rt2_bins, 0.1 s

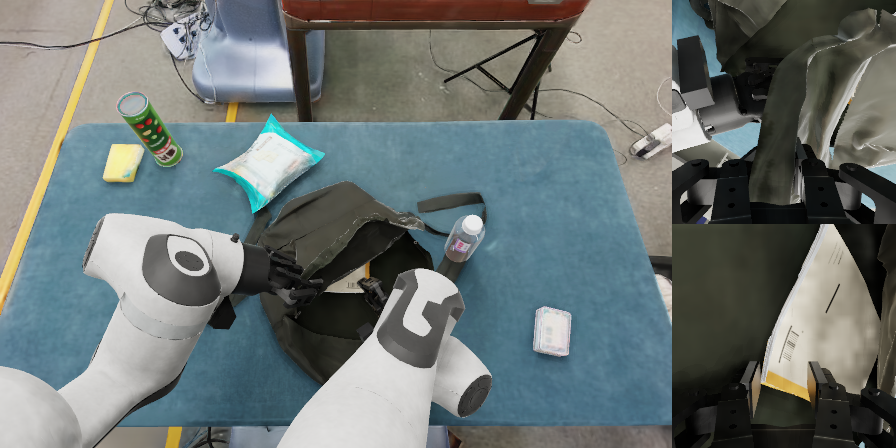R 411 -76 38, 63 37 -68, 58 36 73, 33. L 390 31 208, 3 -73 -69, 80 43 -42, 12. Camera 207 -12 867, 40 0 -92, -3 -100 -1

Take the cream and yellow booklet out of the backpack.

0 129 129 128 132 125 132 156 128 128 128 128 128 128 254
